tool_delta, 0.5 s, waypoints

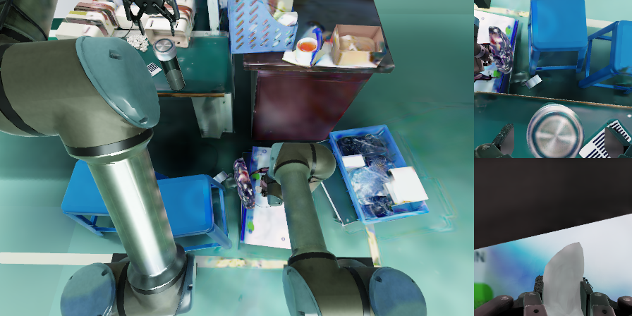R 146 1389 396, -13 99 -1, 3 0 -100, 36. L -251 496 648, -3 98 -17, -100 -4 -8, 88. Camera 1531, -1 91 41, 100 1 0

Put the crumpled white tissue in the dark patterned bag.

R499501499500500500528 L500500500500500500500
